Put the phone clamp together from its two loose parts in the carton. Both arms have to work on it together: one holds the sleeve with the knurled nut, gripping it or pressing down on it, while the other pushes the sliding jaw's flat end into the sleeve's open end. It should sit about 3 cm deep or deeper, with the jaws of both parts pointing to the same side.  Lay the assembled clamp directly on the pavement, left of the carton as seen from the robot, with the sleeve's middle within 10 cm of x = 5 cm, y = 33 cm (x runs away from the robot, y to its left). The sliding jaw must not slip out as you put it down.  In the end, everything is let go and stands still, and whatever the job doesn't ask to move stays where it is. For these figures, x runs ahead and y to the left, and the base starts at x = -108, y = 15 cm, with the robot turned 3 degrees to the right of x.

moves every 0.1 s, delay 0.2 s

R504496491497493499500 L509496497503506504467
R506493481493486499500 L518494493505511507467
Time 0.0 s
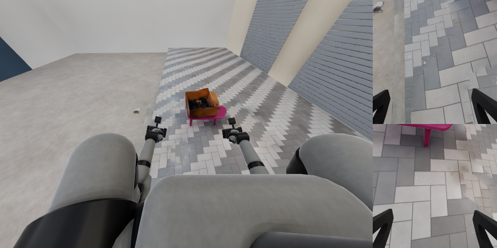C546 R586658381514566574598479500089e574604264 L445656384489565575597522495089e454603266

R511491475491482498500 L523493490506514509480
R511492475491482498500 L522498487505514509500
R511493474491483498500 L521496488506514510500
R511493474491483498500 L521493489506513510500
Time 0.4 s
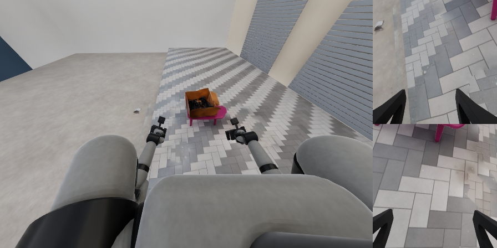C546 R588654376504570571596478516089e583601259 L451652383493559580594530486054e450603262

R512492475490483498500 L522494489506513509500
R512492475490483498500 L521493490507514509500
R512490475491483498500 L521494489506514510500
R511491474491483498500 L522494489506514510500e491497489
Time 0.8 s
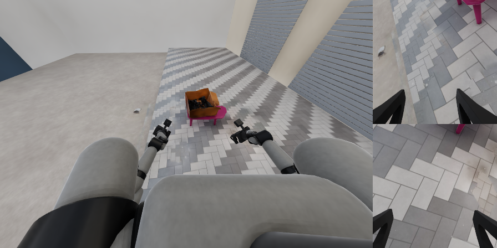C546 R592650365487579560587481545089e599592253 L461648380503550586584545471055e445603257

R510491475491482498500 L523493489506514509500e492497490
R510491475491482498500 L524495488506514509500
R511490475492483498500 L524495488506514509500
R509491475491483499500 L523493489506514509500
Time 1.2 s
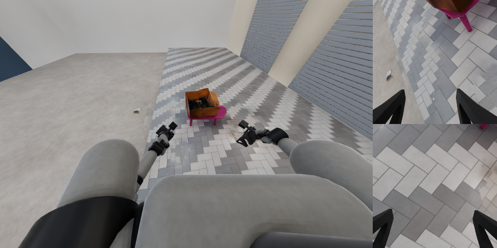C546 R595647357477585547575485564089e610581250 L468645377512544589573557462055e441601254

R505497483494489499500 L513495494504508505500
R506497485495491499500 L512496494504507505500
R505496484494490500500 L514495494505509506500
R506494484494489499500 L516494493504509505500
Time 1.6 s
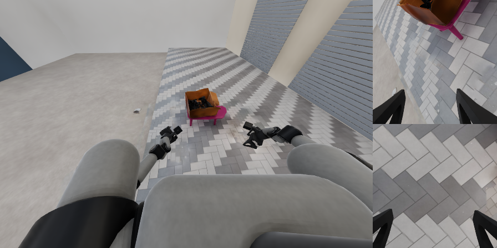C546 R599642349470590532558490581089e617570249 L477643373523540589558568455055e437599253

R504496491497494499500 L508495497503505503500
R504499490496496500500 L508495497503504503500
R501499489496495501500 L508496496503505503500
R503498491497494500500 L509497496503505503500
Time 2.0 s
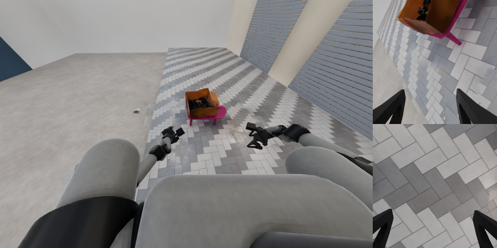C546 R601640345468591524548494587089e619564248 L481642372529537588550573453055e435598253

R503497492497495499500 L507496497503504503500
R503498491496495500500 L508496497502504503500
R503498492497495500500 L508496496502504503500
R502498493497496500500 L507495497503504502500
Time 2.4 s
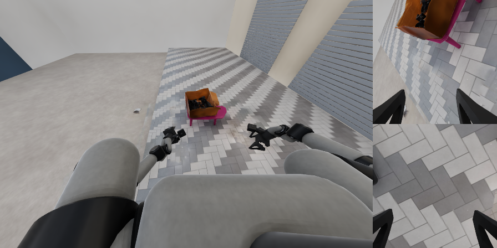C546 R601639341466592518541497591089e620562248 L483641371532536587544576452055e435597253

R503500495 L504497498502503501500
R501501497 L502500498
R501501498 L502500499
L502500498
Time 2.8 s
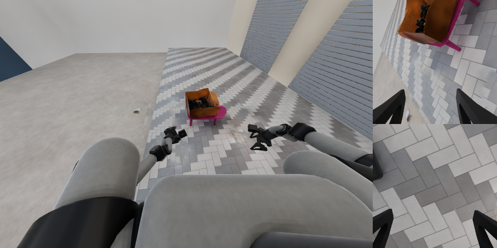C546 R601638340466593514536499593089e621560248 L485640370535535587541578452055e434596254

L502500498
L501500499
hold
B505501502
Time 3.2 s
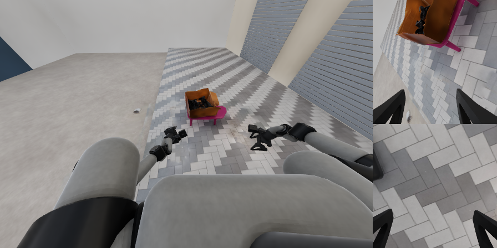C546 R601638339466593514537499593089e621560248 L486640370535535587540578452055e434596254

B510501503
B515502503
B518502502
B519503503
B520503503
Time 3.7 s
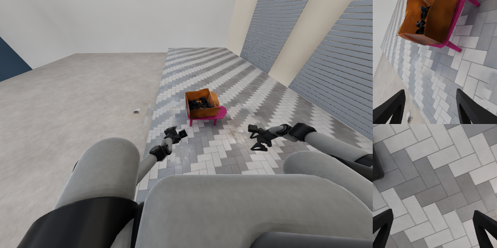C546 R602638339465593514537500593089e621559248 L486640370535535587540578452055e434596254

B520503503
B520503503
B520503503
B519504503
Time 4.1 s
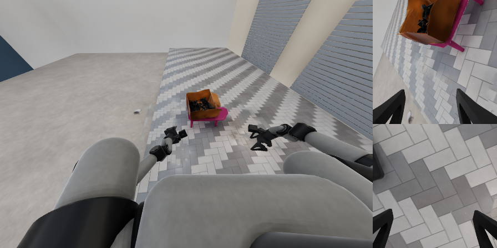C546 R602638339465593514537500593089e621559248 L486640370535535587540578452055e434596254

B519504503
B519504503
B519503502
B520503502
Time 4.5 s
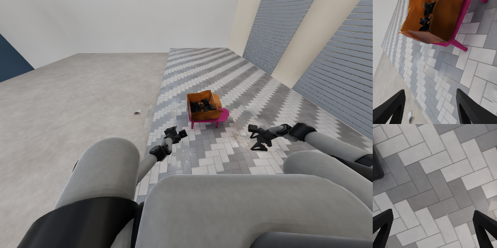C546 R602638339465593514537500593089e621559248 L486640370535535587540578452055e434596254

B520503503
B520503503
B520503503
B520503503
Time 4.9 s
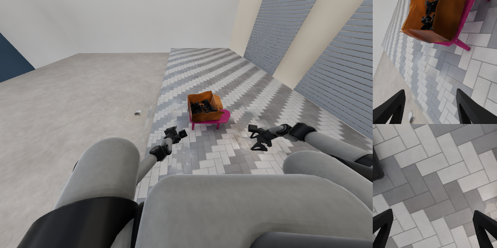C546 R602638339465593514537500593089e621559248 L486640370535535587540578452055e434596254

B519503503
B519504503
B519504503
B520504503
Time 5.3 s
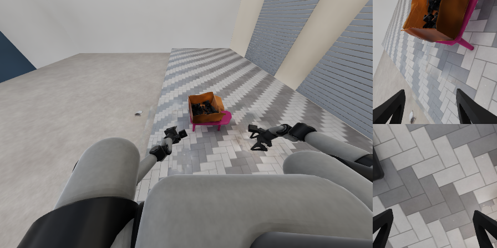C546 R602638339465593514537500593089e621559248 L486640370535535587540578452055e434596254

B520503503
B520503503
B520503503
B519503502
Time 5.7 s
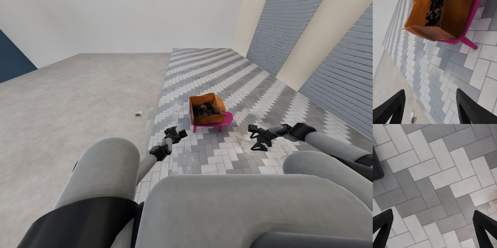C546 R602638339465593514537500593089e621559248 L486640370535535587540578452055e434596254

B519503502
B519503503
B520503503
B520503503
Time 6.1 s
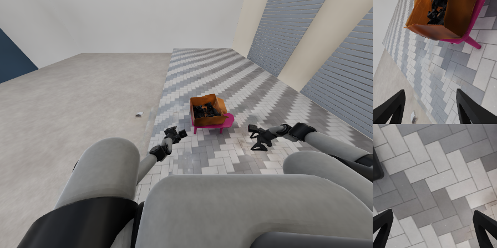C546 R602638339465593514537500593089e621559248 L486640370535535587540578452055e434596254

B520504503
B520504503
B520504503
B520503503
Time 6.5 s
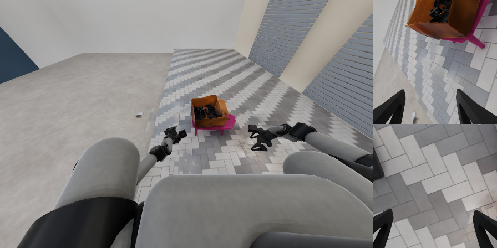C546 R602638339465593514537500593089e621559248 L486640370535535587540578452055e434596254

B520503503
B519503503
B519503502
B519503502
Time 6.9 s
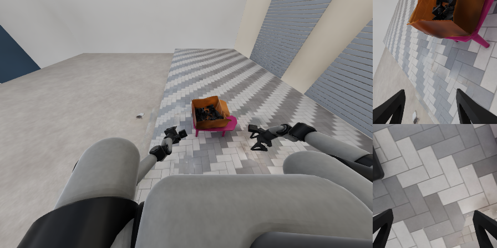C546 R602638339465593514537500593089e621559248 L486640370535535587540578452055e434596254

B519503503
B520503503
B520503503
B520503503
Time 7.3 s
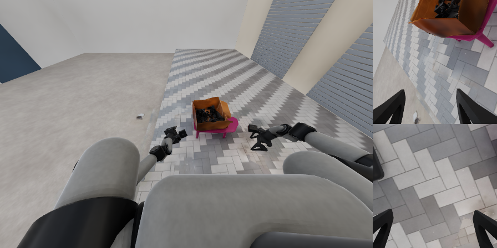C546 R602638339465593514537500593089e621559248 L486640370535535587540578452055e434596254

B520503503
B520504503
B520504503
B520504503
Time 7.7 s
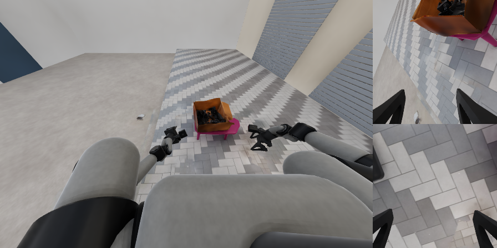C546 R602638339465593514537500593089e621559248 L486640370535535587540578452055e434596254

B519503503
B519503503
B519503503
B520503503
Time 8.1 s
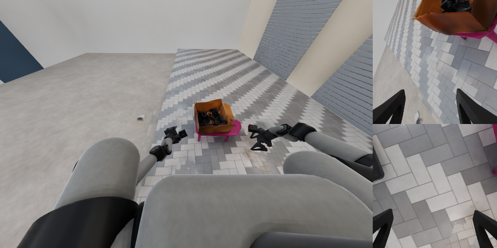C546 R602638339465593514537500593089e621559248 L486640370535535587540578452055e434596254

B520503503
B520503503
B520503503
B519503503
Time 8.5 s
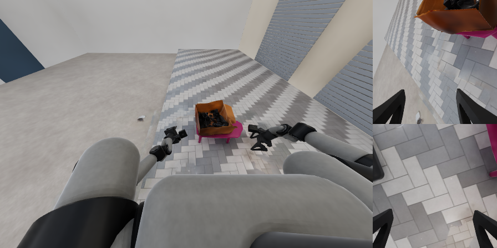C546 R602638339465593514537500593089e621559248 L486640370535535587540578452055e434596254

B519503502
B519503502
B520503503
B520504503
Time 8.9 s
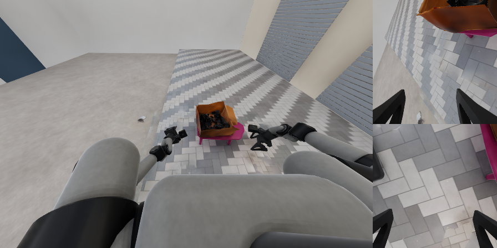C546 R602638339465593514537500593089e621559248 L486640370535535587540578452055e434596254

B520504503
B520504503
B520503503
B520503503
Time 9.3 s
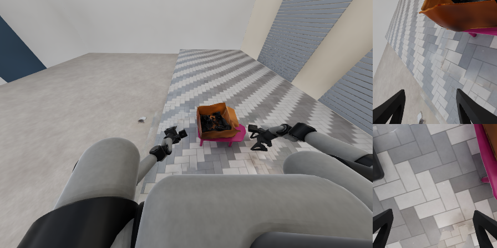C546 R602638339465593514537500593089e621559248 L486640370535535587540578452055e434596254

B520503503
B520503503
B519503503
B519503503
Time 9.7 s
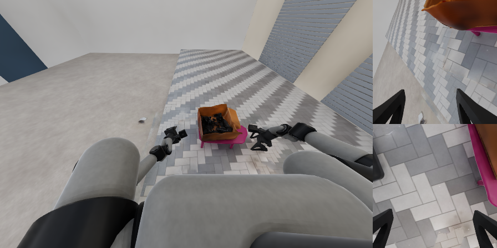C546 R602638339465593514537500593089e621559248 L486640370535535587540578452055e434596254

B519503503
B520503502
B520503502
B520503503
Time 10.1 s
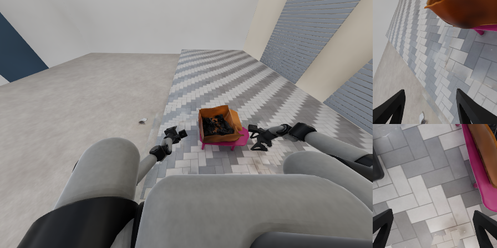C546 R602638339465593514537500593089e621559248 L486640370535535587540578452055e434596254

B520503503
B520503503
B520503503
B520503503
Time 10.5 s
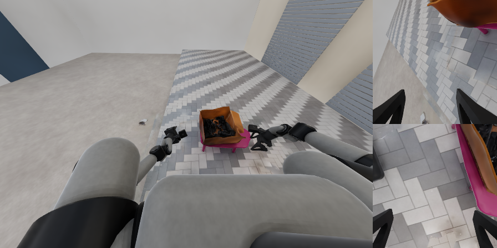C546 R602638339465593514537500593089e621559248 L486640370535535587540578452055e434596254

B519504503
B519504503
B519504503
B520503503
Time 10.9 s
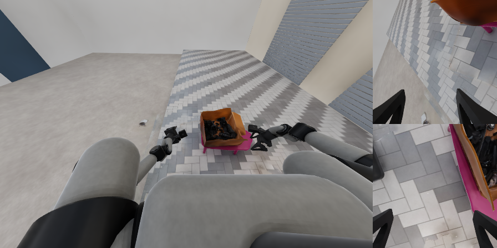C546 R602638339465593514537500593089e621559248 L486640370535535587540578452055e434596254

B520503503
B520503503
B520503503
B520503503
